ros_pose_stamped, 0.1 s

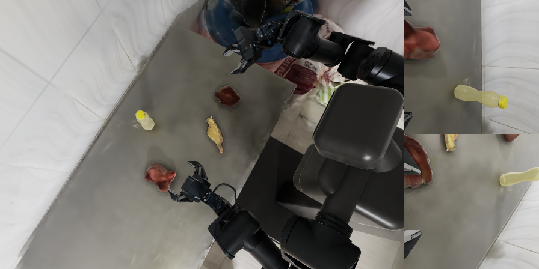R 425 -210 143, 47 51 -72, 76 -65 3, 70. L 382 243 127, 86 -7 -51, -7 -100 2, 107. Camera 282 245 1055, 10 -18 -98, -86 -50 0
right_pose: {position: {x: 0.4252, y: -0.2098, z: 0.1434}, orientation: {x: -0.842, y: -0.390, z: -0.343, w: 0.144}}
right_gripper: {position: 0.0698}
left_pose: {position: {x: 0.3821, y: 0.2434, z: 0.1269}, orientation: {x: 0.869, y: -0.025, z: 0.493, w: 0.024}}
left_gripper: {position: 0.1066}

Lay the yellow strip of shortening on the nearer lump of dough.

right_pose: {position: {x: 0.4205, y: -0.1913, z: 0.1403}, orientation: {x: -0.829, y: -0.431, z: -0.324, w: 0.152}}
right_gripper: {position: 0.0688}
left_pose: {position: {x: 0.3893, y: 0.2497, z: 0.1253}, orientation: {x: 0.878, y: -0.019, z: 0.478, w: 0.016}}
